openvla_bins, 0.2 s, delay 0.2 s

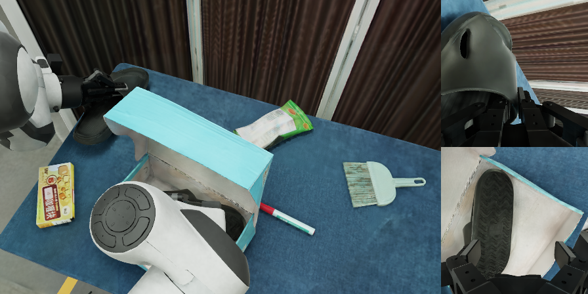R -64 166 700, 10 30 95, -2 95 -30, 85. L -254 -144 995, 75 -14 65, 45 -60 -66, 9. Camera 859, 0 -54 -84

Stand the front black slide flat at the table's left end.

131 128 130 128 132 129 255 128 129 129 128 128 129 0
